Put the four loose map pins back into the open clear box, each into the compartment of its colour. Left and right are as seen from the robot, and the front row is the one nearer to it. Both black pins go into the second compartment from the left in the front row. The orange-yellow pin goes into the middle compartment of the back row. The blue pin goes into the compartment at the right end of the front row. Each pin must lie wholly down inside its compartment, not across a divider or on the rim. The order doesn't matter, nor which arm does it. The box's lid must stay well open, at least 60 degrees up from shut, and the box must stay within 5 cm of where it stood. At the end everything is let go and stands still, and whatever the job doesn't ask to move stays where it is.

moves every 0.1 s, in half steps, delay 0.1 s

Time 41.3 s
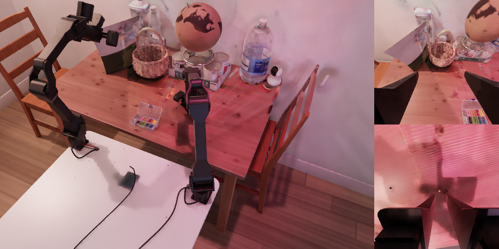C546 R505747504501600504576502435020 L413666543532562572593497462087

R499524503
R501524502
R503518501
R500512500
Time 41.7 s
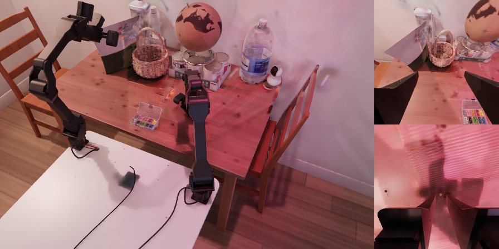C546 R504751504501600504576502435020 L413666543532562572593497462087

R500506500500500500480
R500504500500500500480
R500502500500500500494
hold
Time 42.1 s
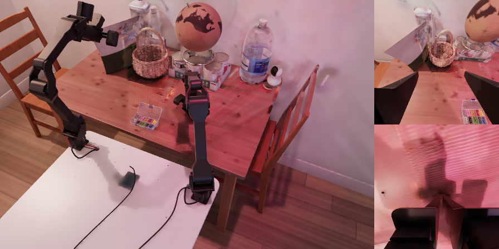C546 R504752504500600504576502435002 L413666543532562572593497462087

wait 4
R498488496
R497476495
R474460481500496500498
R449448471503490501497
R408454468503486501498
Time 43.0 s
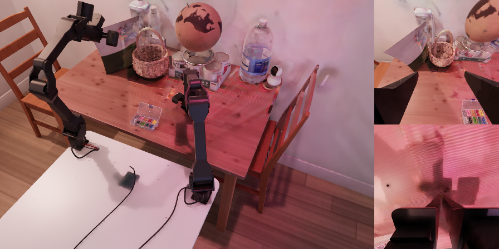C546 R501747502500600504577502437002 L413666543532562572593497462087

R381464471503484501498
R364478482503482503497
R363486489503482503497
R368498501503482503498
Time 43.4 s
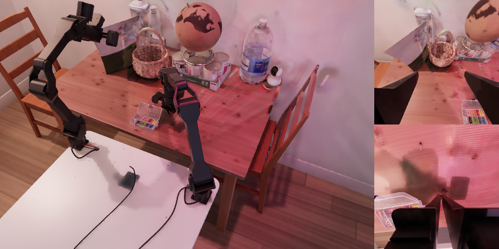C546 R477741497499600506584504447002 L413666543532562572593497462087

R373504506503482503497
R398508512503482503498
R419510515503484503497
R449508515503488501498
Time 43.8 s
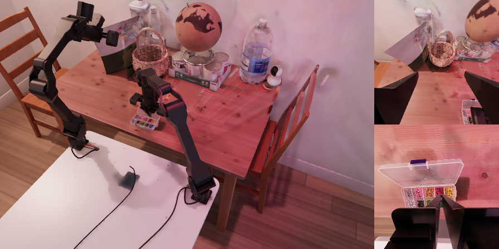C546 R454742498496600507590507458002 L413666543532562572593497462087

R468506512503490501498
R485502507
R495500503
hold
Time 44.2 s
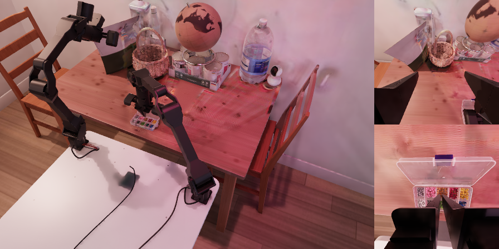C546 R448744500495600508593508463002 L413666543532562572593497462087

hold
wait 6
R501510502
R500520504
R501526502
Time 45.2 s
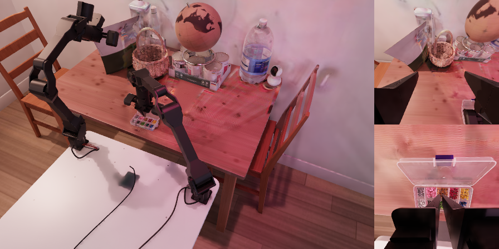C546 R448745500495600508593508463002 L413666543532562572593497462087

R500528500
R500522500
R500512500
R500506500500502500514
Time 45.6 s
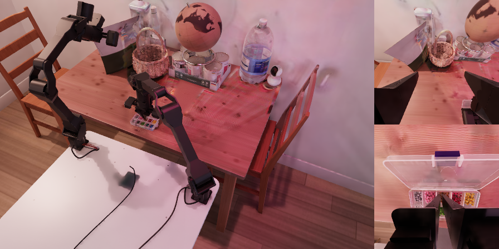C546 R448749501495600508593508463002 L413666543532562572593497462087

R500504500500502500506
R500500500500500500505
hold
hold
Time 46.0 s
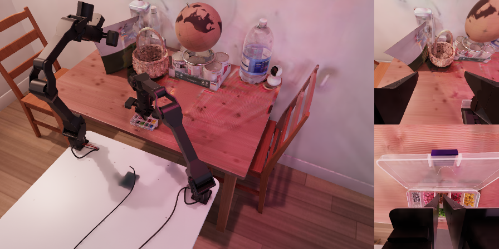C546 R448750501495600508592508462005 L413666543532562572593497462087

hold
R500492500
R500482500
R505456502504502500500
R510436507508506503500
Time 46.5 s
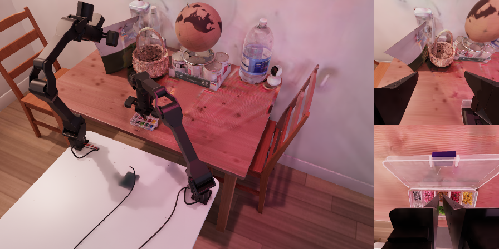C546 R448747501495600508592508462005 L413666543532562572593497462087

R535428519508510503500
R556426531507510501500
R581450542506512499514
R590472547508512498514
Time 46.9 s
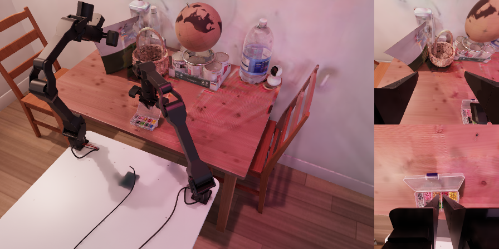C546 R456734505495599514590511457010 L413666543532562572593497462087

R593502549505514496505
R592520550502514495500
R580536549503512497500
R571552544504512498500
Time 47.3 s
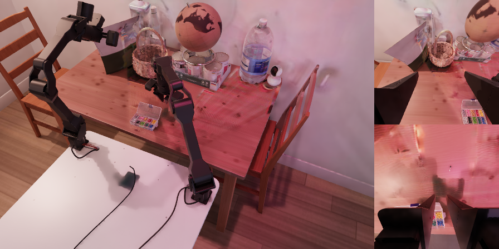C546 R474735515498599517585510449020 L413666543532562572593497462087

R554552535504512498500
R536548525501510497500
R518534516499508498500
R511520510500506500500
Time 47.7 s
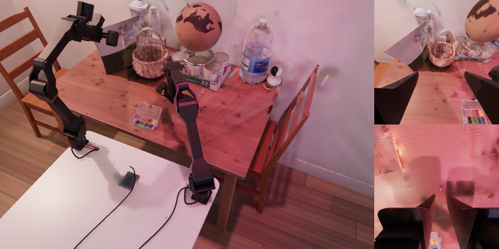C546 R484745521501598519582510443020 L413666543532562572593497462087

R506508504
R503502503
hold
hold
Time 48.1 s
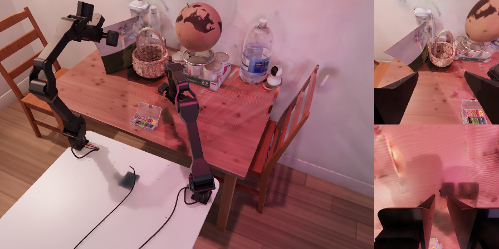C546 R485746522502598519580510441020 L413666543532562572593497462087

hold
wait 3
R501508502502500495500
R503520505505502491500
R503524507505502491500
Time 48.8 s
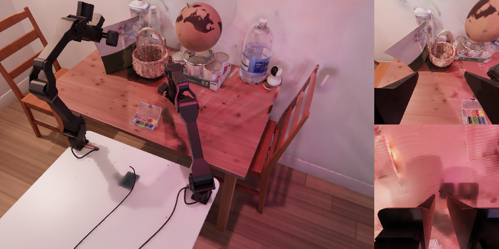C546 R486747522504598519580509441020 L413666543532562572593497462087

R503524507
R503518505
R502512504
R501506502502500499480
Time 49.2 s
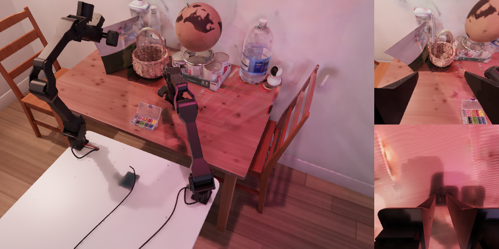C546 R486752523507598521580507441020 L413666543532562572593497462087

R501504502502500499480
R498504501500500500494
hold
hold
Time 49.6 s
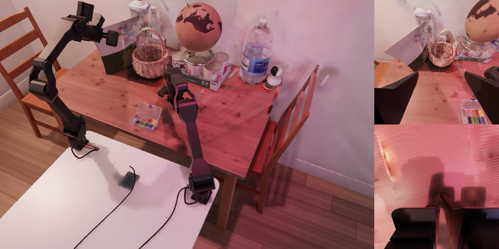C546 R486752524507597521580507441002 L413666543532562572593497462087

hold
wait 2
R499490498
R498480496
R487456486498496501498
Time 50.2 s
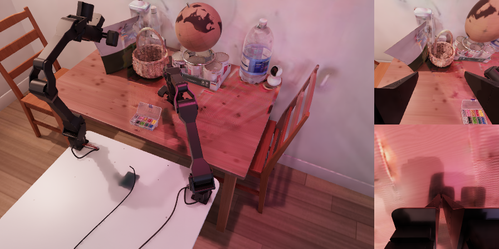C546 R486752523507598521580507441002 L413666543532562572593497462087

R477436480498494501498
R451426465498492501498
R431428455499490503498
R413448446496488502498
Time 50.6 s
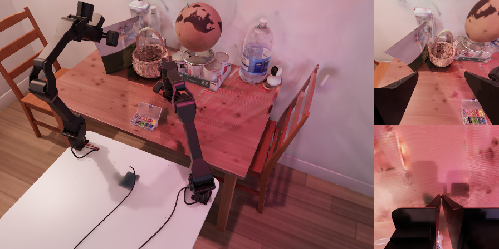C546 R479740518506598520583506444002 L413666543532562572593497462087

R408464444496488502498
R402484442496488502498
R401498442496486502498
R407516446496486502498
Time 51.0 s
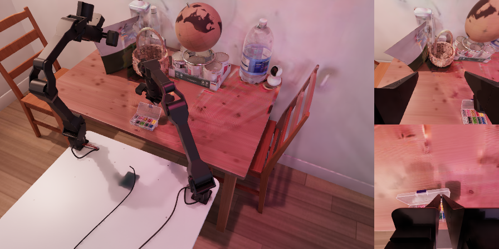C546 R460734507504598518587506452002 L413666543532562572593497462087

R411528451496486502498
R433536460494490501498
R449536471496490500498
R471526485498492501498
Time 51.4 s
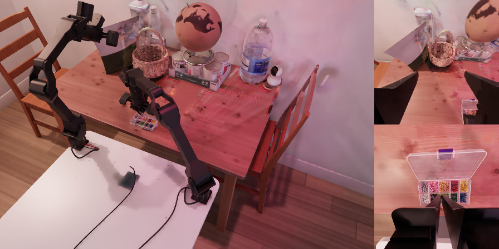C546 R444741498501599514591504460002 L413666543532562572593497462087

R482516491498494501498
R493506494
hold
hold
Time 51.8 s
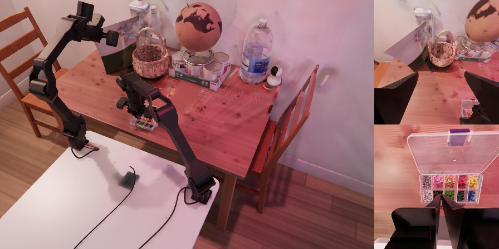C546 R441744496501599513592504462002 L413666543532562572593497462087

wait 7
R501508502
R498518501500498500498
R500524500
R500526500
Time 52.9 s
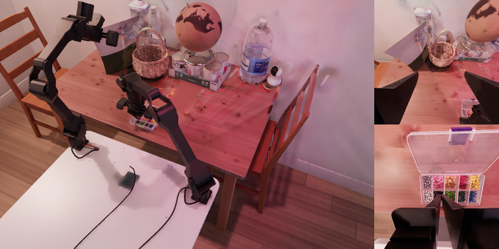C546 R441746496501599513593504463002 L413666543532562572593497462087

R500522500
R502516499
R500508500500500500514
R500504500500500500506
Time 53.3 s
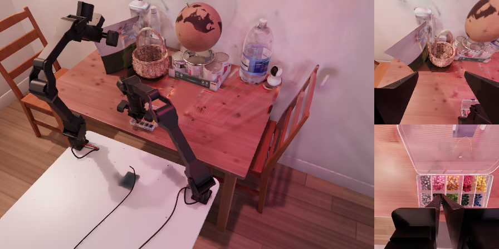C546 R441749496501599513593504463003 L413666543532562572593497462087

R500502500500500500505
hold
R502500499500500500505
hold
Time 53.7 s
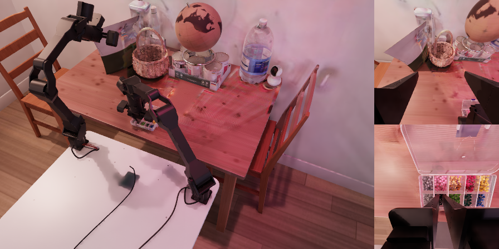C546 R441749496501599513593504463006 L413666543532562572593497462087

hold
hold
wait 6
R500490500
R500480500
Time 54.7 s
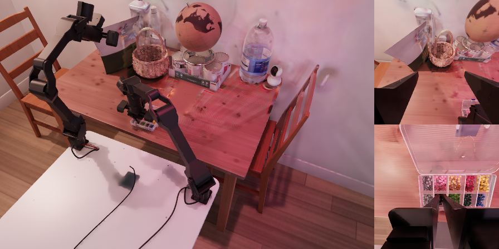C546 R441749496501599513593504463006 L413666543532562572593497462087

R503458497
R507438492
R515440480
R521450470
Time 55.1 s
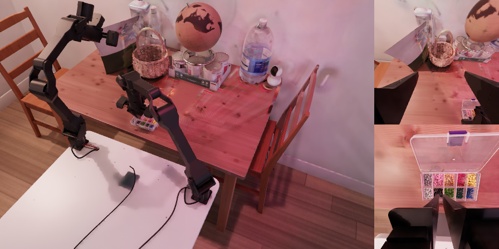C546 R442740495501599513593504463006 L413666543532562572593497462087

R520472473500500500519
R513484481500500500519
R506494493500500500507
hold
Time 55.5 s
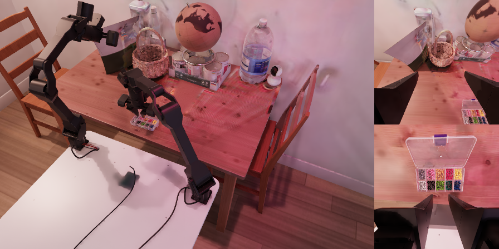C546 R445735490501599513593504463027 L413666543532562572593497462087

hold
hold
hold
hold
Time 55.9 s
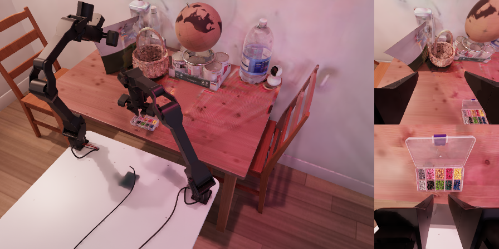C546 R445735490501599513593504463026 L413666543532562572593497462087

hold
hold
hold
hold
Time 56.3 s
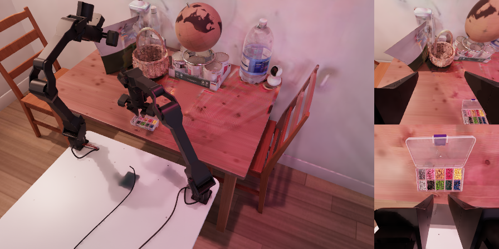C546 R445735490501599513593504463026 L413666543532562572593497462087

hold
hold
hold
hold
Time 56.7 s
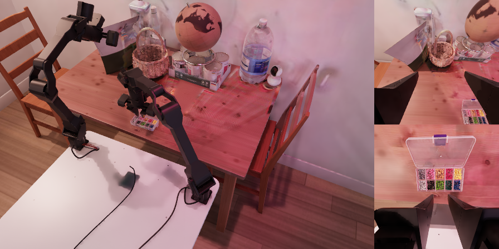C546 R445735490501599513593504463026 L413666543532562572593497462087

done
